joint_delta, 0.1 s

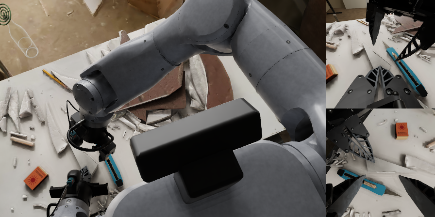R joints -9 -95 -40 -74 58 18 29, 273 168 38, -19 36 -91, 88 47 0, 78. L joints 78 -16 3 -120 -54 -16 43, 225 196 24, 69 -21 -69, -29 -96 0, 0. Camera 6 55 905, 33 -13 -93, -36 -93 0

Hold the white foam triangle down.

R485499501505512516484500 L500499501504496503498501
